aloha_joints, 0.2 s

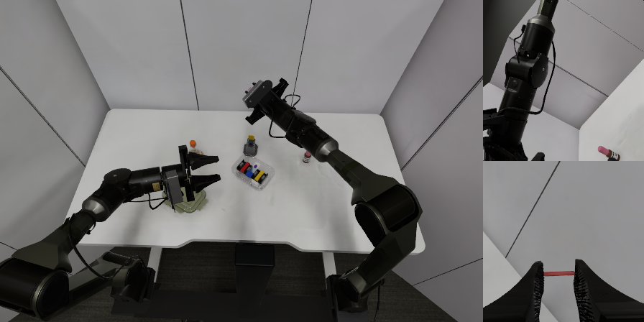R joints 33 98 -80 -60 -1 27, 456 -16 351, 82 53 -22, 56 -64 53, 21. L joints -10 60 -32 82 -60 -2, 207 68 318, 31 -94 -10, -48 -7 -88, 41. Camera -162 -14 910, 56 3 -83, 5 -100 0
[-0.172, 1.055, -0.563, 1.432, -1.049, -0.029, 0.42, 0.582, 1.707, -1.402, -1.046, -0.010, 0.470, 0.21]

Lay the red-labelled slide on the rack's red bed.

[-0.169, 1.042, -0.551, 1.441, -1.061, -0.039, 0.40, 0.569, 1.597, -1.280, -1.112, -0.194, 0.371, 0.09]
